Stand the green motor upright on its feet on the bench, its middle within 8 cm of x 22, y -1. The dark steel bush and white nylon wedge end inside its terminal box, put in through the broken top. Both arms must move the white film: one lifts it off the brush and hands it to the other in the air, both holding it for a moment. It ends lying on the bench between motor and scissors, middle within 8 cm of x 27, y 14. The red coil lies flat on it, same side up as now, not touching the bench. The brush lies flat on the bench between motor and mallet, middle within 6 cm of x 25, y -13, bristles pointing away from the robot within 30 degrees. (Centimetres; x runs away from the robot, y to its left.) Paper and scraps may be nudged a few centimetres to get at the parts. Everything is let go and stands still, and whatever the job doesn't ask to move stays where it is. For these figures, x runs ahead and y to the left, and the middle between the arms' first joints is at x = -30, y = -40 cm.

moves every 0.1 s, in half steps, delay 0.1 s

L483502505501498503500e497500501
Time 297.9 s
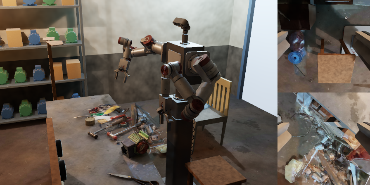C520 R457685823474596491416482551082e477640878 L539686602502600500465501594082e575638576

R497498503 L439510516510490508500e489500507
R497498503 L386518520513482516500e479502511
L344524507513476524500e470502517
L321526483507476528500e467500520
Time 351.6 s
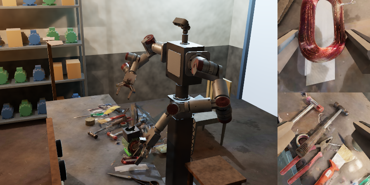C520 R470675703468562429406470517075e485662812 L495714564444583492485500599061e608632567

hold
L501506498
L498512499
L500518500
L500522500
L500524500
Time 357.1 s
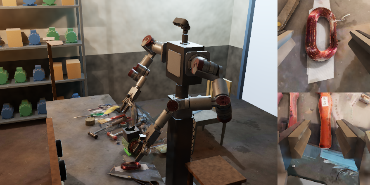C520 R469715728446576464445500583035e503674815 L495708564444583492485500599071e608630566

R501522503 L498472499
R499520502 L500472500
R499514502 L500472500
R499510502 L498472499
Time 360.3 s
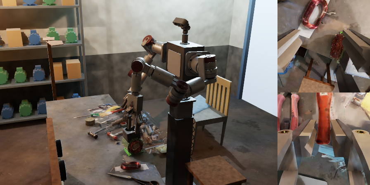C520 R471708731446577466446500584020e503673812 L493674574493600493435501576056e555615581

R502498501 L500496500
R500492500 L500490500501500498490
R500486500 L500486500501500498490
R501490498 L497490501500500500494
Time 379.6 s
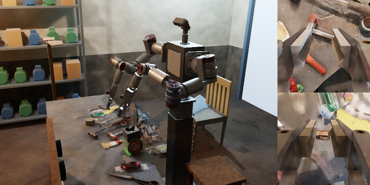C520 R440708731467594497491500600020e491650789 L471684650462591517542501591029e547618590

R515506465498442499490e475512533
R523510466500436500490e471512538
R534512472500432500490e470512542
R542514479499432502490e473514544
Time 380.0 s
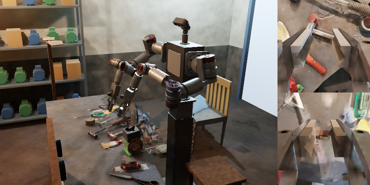C520 R443709724471594483452501588020e487652794 L471684650462591517542501591029e547618590

R547518487499438502490e476512542
R546518496502448501490e479508535
R538514501503460499490e484504526
R523508502501478498490e492502516
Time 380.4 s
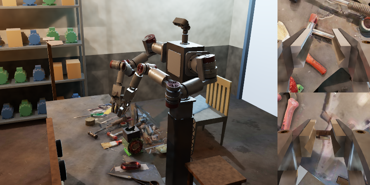C520 R453712720481594471417500556020e482654803 L471684650462591517542501591029e547618590

R508504501498492499490e497502508
hold
hold
hold
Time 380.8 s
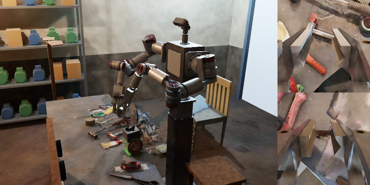C520 R456713720484594469411500547020e481655805 L471684650462591517542501591029e547618590

hold
R500506500
R500512500
R500518500
R500520500e519514494
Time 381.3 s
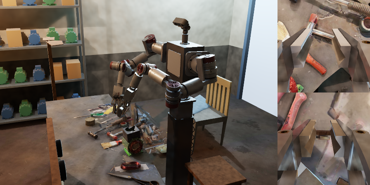C520 R456714720484594469411501546020e481656806 L471684650462591517542501591029e547618590

R502520501e524516494
R504522501
R502518501
R500516500
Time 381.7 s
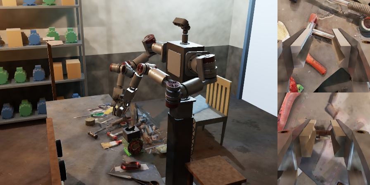C520 R455718721484594469411500546020e484658806 L471684650462591517542501591029e547618590

R500512500
R502508501e515508493
R500504500502500501514e514506492
R503504499501502498512
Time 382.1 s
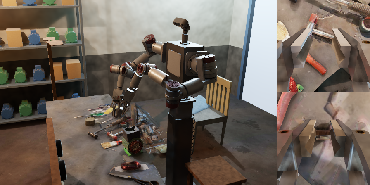C520 R455721721483594469411500546021e485659806 L471684650462591517542501591029e547618590

R501500498500500500509
hold
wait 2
R502494501
R502490501
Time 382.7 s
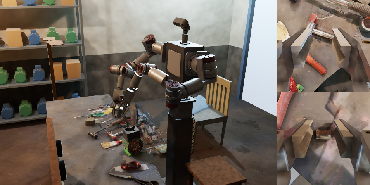C520 R456722721484594470412500547030e486660805 L471684650462591517542501591029e547618590

R500484500
R498480499
R498478499500502500505
R500476500500502500505e509498488
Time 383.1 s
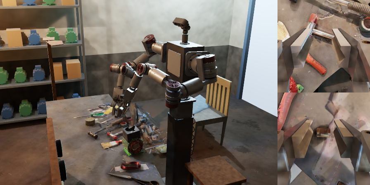C520 R456719721484594470412500547031e486659805 L471684650462591517542501591029e547618590

R500476500500500500508e509498486
R501478498498500499506
R500478500500500500508
R497478501500500500505
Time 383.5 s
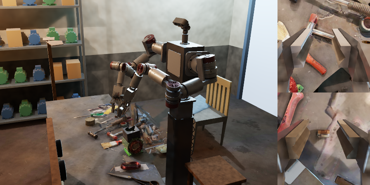C520 R456714721484594470412500547038e486658803 L471684650462591517542501591029e547618590

R499480497500500500506
R501486498e510500489
R498492499e512502491
hold
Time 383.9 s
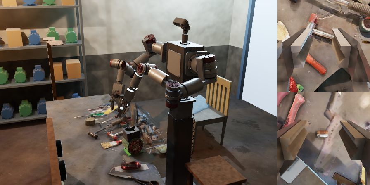C520 R455709721483594470412499547045e486656801 L471684650462591517542501591029e547618590

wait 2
R499500502e499502502
R495502507500496500500e499502504
R491504514503494499500e496500505
R485506522504492499500e493498506
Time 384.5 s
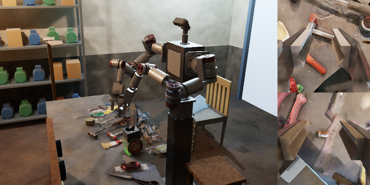C520 R456709721484594470411500545045e487657801 L471684650462591517542501591029e547618590

R480506527504490499500e492500510
R478508532505488498500e490498511
R475510538507484498500e489498513
R473510544507484498500e489498513
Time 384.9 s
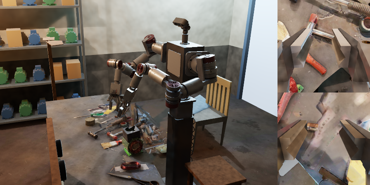C520 R451711727488595472406498535045e485656803 L471684650462591517542501591029e547618590

R474510548508482496500e487498517
R473510552506480496500e487498519
R472508554504478495500e486498520
R476508555504476495500e485498522
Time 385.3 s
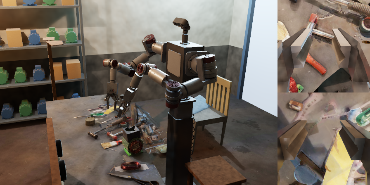C520 R446713737494597475402499519045e482656806 L471684650462591517542501591029e547618590

R477508558504476495500e485498522
R479506558501474496500e487498525
R481504557499474496500e486498527
R483504558498474493500e484496526
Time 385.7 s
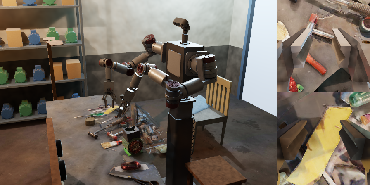C520 R442714748502597476400501497045e479655811 L471684650462591517542501591029e547618590

R484502556496472494500e485494524
R487502553496474494500e487496525
R491500552493474495500e487496525
R493498549491474495500e488496526
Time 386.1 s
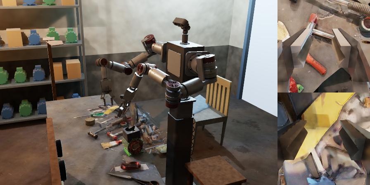C520 R439715760512596475403505475045e476654816 L471684650462591517542501591029e547618590

R494498545491476495500e487494523
R494494540491476497500e489494524
R495494537490478498500e490496522
R496494535490482498500e492496521
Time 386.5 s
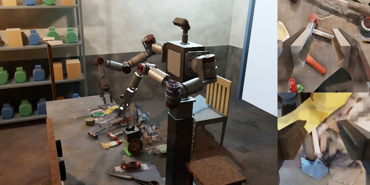C520 R438714768519594471411504455045e474653820 L471684650462591517542501591029e547618590

R497494531492484499500e493496519
R499494525492484499500e494496517
R499494521492486499500e494496515
R498494516494490500500e496498511
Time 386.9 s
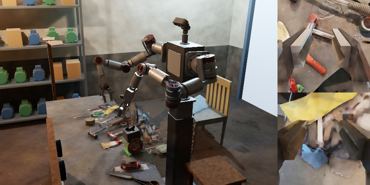C520 R438713774523592468417502444045e473652824 L471684650462591517542501591029e547618590

R500496513496494501500e499500508
R500498506e500500506
Re499500502
hold
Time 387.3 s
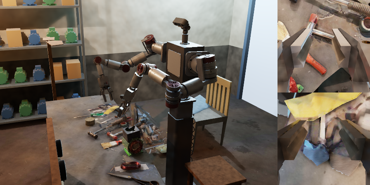C520 R438712776525591466420500440045e472652826 L471684650462591517542501591029e547618591

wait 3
L491508512e495504507
L471532549503496503500e477514534
L451560599504494506500e457524570
L441580643504498508500e446532606
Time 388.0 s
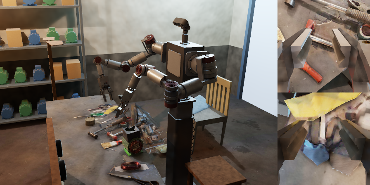C520 R438712776525591466420500440045e472652826 L467686654461590517539500592029e545619593

L445588678504500512500e447538632
L461582705505506517500e459540647
L482568713504514518500e475538649
L500548704508516518500e491530635
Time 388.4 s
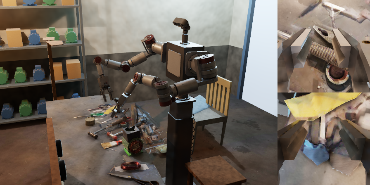C520 R438712776525591466420500440045e472652826 L454705693451585520538500592029e535626621

L514530671507516515500e503522608
L516514612505512510500e505514568
L511504547501506503500e503506527
L505500510
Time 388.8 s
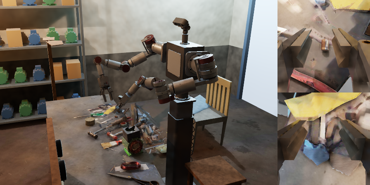C520 R438712776525591466420500440045e472652826 L456710723445579528546500589029e534631641

hold
hold
hold
L499508502
L499516502
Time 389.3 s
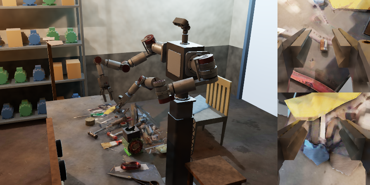C520 R438712776525591466420500440045e472652826 L456710723445579528546501589029e534631642

L499522502500498500500
L501526504
L502526505500498500500
L501526504
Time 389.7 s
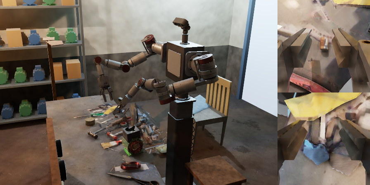C520 R438712776525591466420500440045e472652826 L456714723445579528545500589029e535633643

L501524504
L501520503500498500500
L502514501
L501510503
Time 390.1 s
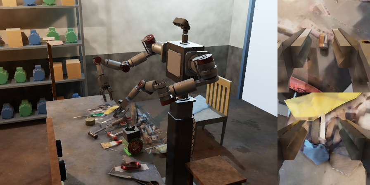C520 R438712776525591466420500440045e472652826 L455719723445579527544500590029e537636645

L500508500e496492501
L502506501e496490501
L500500500499502502493
L498500499500500500493
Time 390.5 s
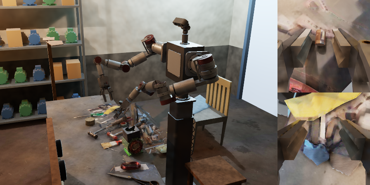C520 R438712776525591466420500440045e472652826 L456721724445579527544500590028e536635646

L500500500500500500486
L499498502500500500487
L500500500500500500489
L500500500500500500491
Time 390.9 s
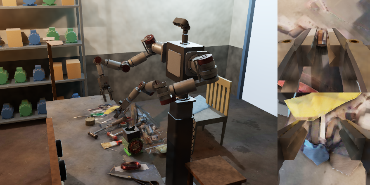C520 R438712776525591466420500440045e472652826 L456721724445579527544500590014e536635646

L500500500500500500495
L500500500500500500495
L500494500500500500495
L500486500
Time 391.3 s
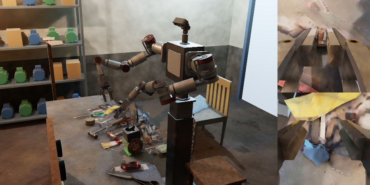C520 R438712776525591466420500440045e472652826 L456721724445579527544500590014e536635646

L500478500
L498474499
L498472499
L498472499
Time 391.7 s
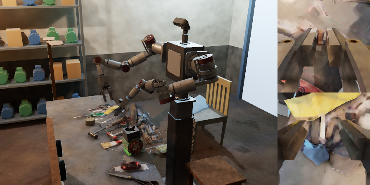C520 R438712776525591466420500440045e472652826 L456717724445579527544500590014e535633645

L498472499
L498472499
L498474499
L498474499
